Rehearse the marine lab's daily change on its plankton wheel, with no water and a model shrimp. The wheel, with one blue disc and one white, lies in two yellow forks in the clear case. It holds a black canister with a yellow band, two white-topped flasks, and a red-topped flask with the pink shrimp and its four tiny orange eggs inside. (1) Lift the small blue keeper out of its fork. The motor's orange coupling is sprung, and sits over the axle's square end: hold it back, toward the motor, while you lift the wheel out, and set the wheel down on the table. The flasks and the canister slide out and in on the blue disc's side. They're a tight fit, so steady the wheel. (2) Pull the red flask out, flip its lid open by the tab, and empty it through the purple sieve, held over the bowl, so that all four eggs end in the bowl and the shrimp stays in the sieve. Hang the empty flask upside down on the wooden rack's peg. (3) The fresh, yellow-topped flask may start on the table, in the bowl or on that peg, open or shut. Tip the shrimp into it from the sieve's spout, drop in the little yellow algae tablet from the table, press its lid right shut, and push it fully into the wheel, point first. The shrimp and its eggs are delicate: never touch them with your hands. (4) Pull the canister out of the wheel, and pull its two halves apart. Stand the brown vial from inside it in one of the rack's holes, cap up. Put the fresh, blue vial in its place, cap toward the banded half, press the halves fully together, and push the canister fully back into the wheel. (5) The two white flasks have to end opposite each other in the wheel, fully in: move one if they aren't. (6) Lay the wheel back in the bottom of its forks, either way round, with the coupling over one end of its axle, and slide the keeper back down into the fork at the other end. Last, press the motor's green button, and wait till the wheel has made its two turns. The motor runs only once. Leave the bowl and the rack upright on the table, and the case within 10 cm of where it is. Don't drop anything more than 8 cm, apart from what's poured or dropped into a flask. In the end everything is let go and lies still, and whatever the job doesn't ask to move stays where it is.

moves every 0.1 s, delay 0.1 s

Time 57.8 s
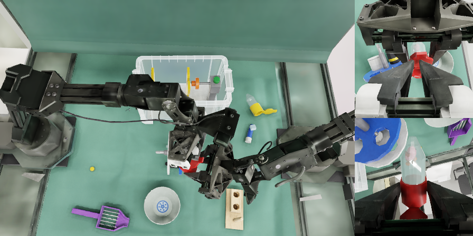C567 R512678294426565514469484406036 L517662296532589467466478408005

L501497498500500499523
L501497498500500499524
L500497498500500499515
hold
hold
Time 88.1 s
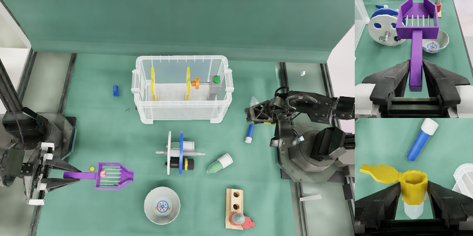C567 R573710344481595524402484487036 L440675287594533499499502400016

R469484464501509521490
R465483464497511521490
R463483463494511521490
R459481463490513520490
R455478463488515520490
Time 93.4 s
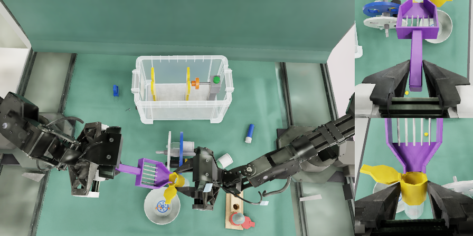C567 R503680286418557505506500600036 L471654287546589500493503400016

L509490498499500511490
L509489498499500511490
L509490498499500511490
L509490498499500512490
L505493498499499508490
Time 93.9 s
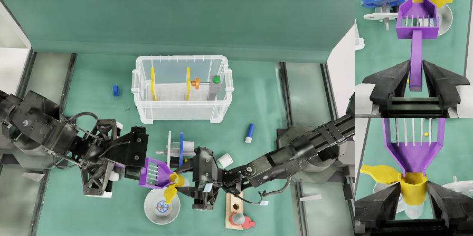C567 R503680286418557505506500600036 L476649287531595501492503400016

L502496498499499503490
L499498497
L499499497
L499499497
L499499498
L499500498
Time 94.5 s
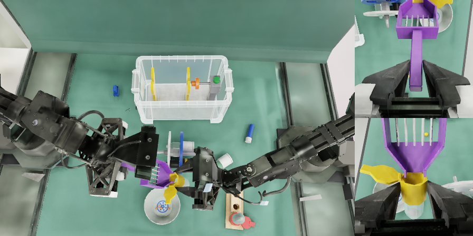C567 R503680286418557505506500600036 L476648287528596501492503400016

L499500498
hold
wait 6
L490489500
L481480499500500499490
L471496492500501491490
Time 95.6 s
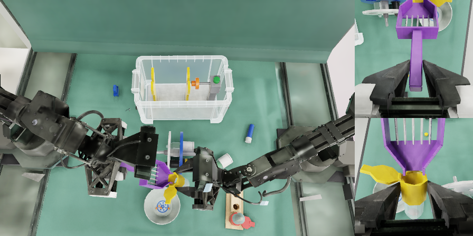C567 R503680286418557505506500600036 L474647287527596501493503400016

L465519485500501483490
L462545479500501479490
L463558479500502479490
L466565481501502479490
L468566483502502480490
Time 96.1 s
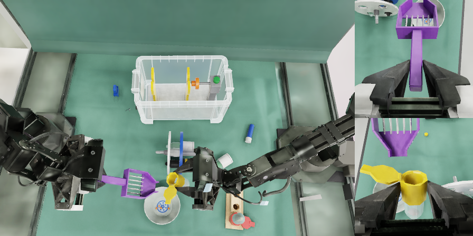C567 R503680286418557505506500600036 L458663280554584499497500400016

L470565484504503482490
L472563486504503483490
L475560488504503484490
L477558489505503484490
L477558490506503485490
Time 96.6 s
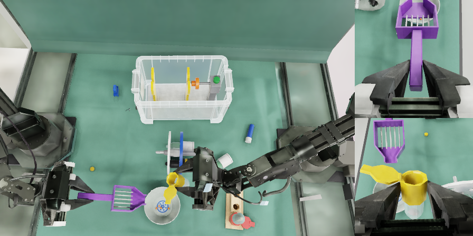C567 R503680286418557505506500600036 L447686274572569498500498400016

L476557490506503485490
L476556491507503484490
L476556492507502483490
L479549493507502485490
L482543496507502486490
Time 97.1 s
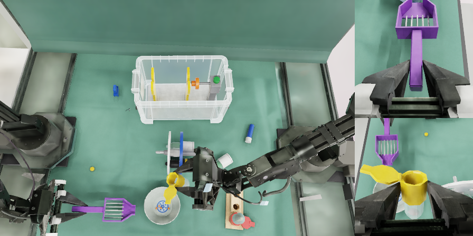C567 R503680286418557505506500600036 L435712267587550499500498400016

L490533501506501490490
L496527502505501494490
L500520502503501497490
L501517503503501497490
L501511503503501498490
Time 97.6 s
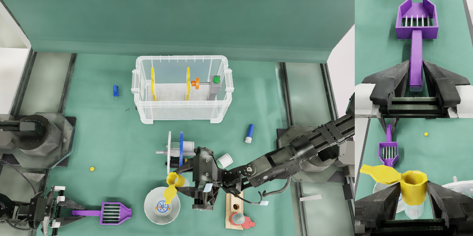C567 R503680286418557505506500600036 L432725267590544500499501400016

L501504504503501498490
L501501503
L501501503
L500501504502501498520
L500501504502500499520
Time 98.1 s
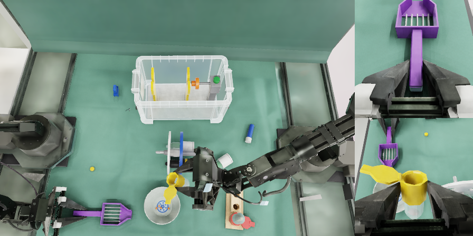C567 R503680286418557505506500600036 L432726266590543499499501400018

L500500503502500499516
L500500504
L500500503
L500500503
L500500502
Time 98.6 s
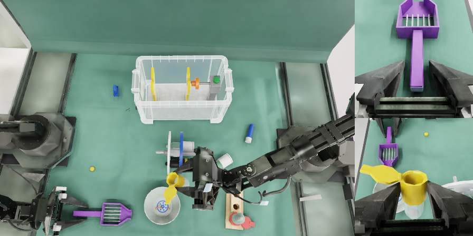C567 R503680286418557505506500600036 L432726267591542500499502400034

hold
hold
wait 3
L494487501
L489474501499499501500
L490473512492486508500
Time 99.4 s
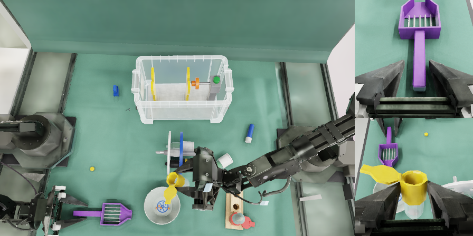C567 R503680286418557505506500600036 L431722267591542501499504400034

L495479523485474515500
L500486531482466520500
L502489532480463521500
L502489529479463521500
L502489527479463521500
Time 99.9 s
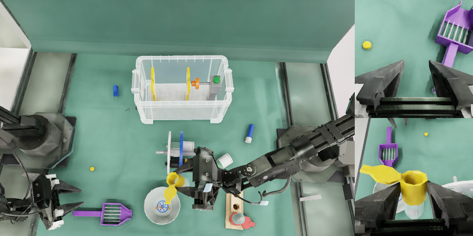C567 R503680286418557505506500600036 L430716282568568527545491411034

L502488525478463521500
L503488525479462520500
L503487524479462519500
L504487523479462519500
L505495518483470514500
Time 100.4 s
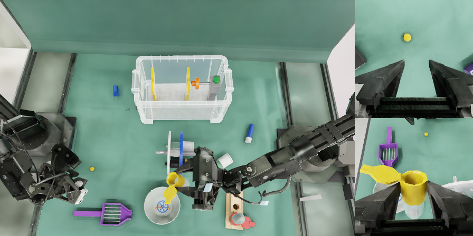C567 R503680286418557505506500600036 L430712296522592533587496452034

L506502514487478510500
L507508505492489504500
L507511503495494501500
L505509500
L504505500
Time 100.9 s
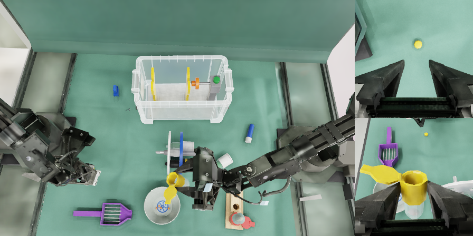C567 R503680286418557505506500600036 L431715300508596525595501469034

L504502500
L504501499
L504501499
L503501499
L503500499
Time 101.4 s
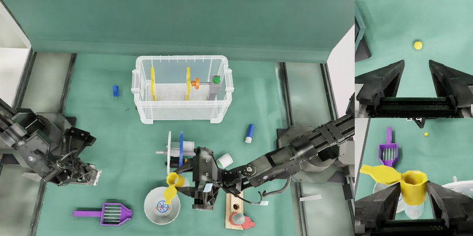C567 R503680286418557505506500600036 L431715300507596525595501469034

L503499499
L502499499
L502499499
L502499498
L502498498
L502499499
hold
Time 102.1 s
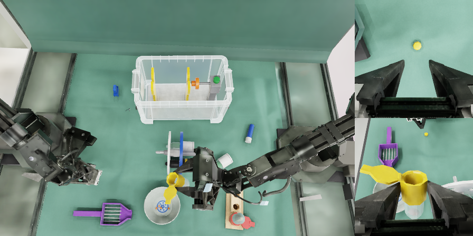C567 R503680286418557505506500600036 L431715300508597525595500470034

hold
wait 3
L500512504
L501524508
L500531511
L498530512501500500500
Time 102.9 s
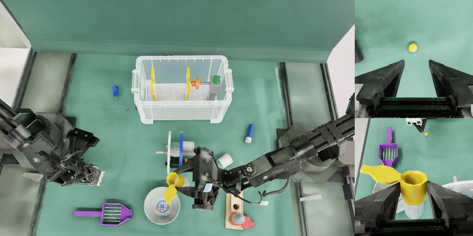C567 R503680286418557505506500600036 L433719300509597524595499469034

L496525510
L496521509
L495513507
L495507506
L494504505
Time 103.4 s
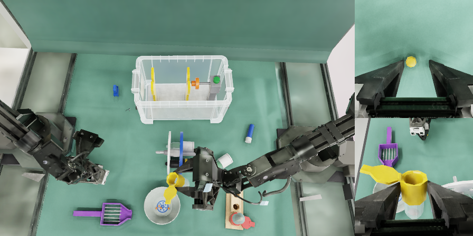C567 R503680286418557505506500600036 L434728303510597524595498469034

L494503505
L494503505
L494503505
L496502503501499501466
L496502503501499501466
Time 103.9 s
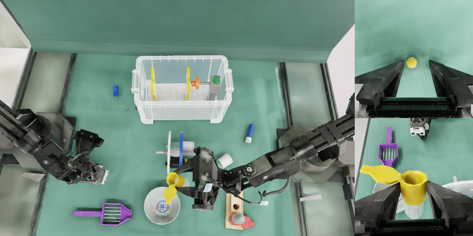C567 R503680286418557505506500600036 L433728303509596525595499469022

L496501502501500501479
L497501502501500501488
L496502502501500501488
L497501501500500501488
L498489501
L498476501
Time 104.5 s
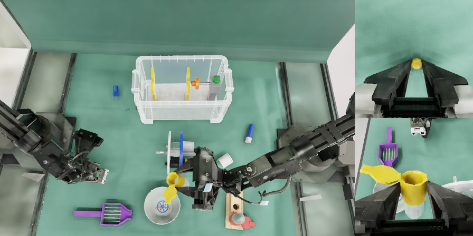C567 R503680286418557505506500600036 L433728304509596525595499470013

L514465497498499496490
L531460491495498492490
L545457488493497490490
L553454486492496488490
L558452485491496487490
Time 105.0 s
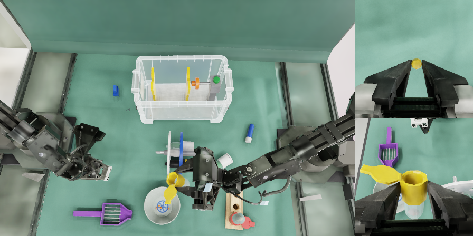C567 R503680286418557505506500600036 L444712301515597521596491473013

L559451484490496486490
L558451485491496486490
L559452486491497487490
L559452486491497487490
L559450486491496486490
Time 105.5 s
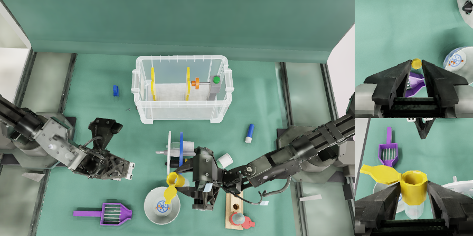C567 R503680286418557505506500600036 L468694295531595509594471482013

L557451486492497486490
L555452486492497487490
L548457487493498488490
L544459489493498489490
L536464491494499490490
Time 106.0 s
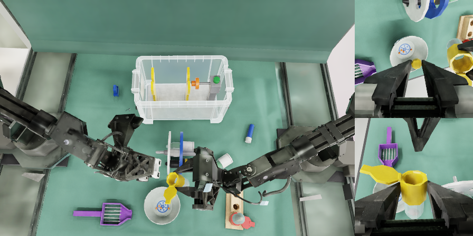C567 R503680286418557505506500600036 L489678289544590502589456491013

L532467493495499491490
L525472493496500492490
L520475494497500493490
L513481496498500495490
L508485497498501496490
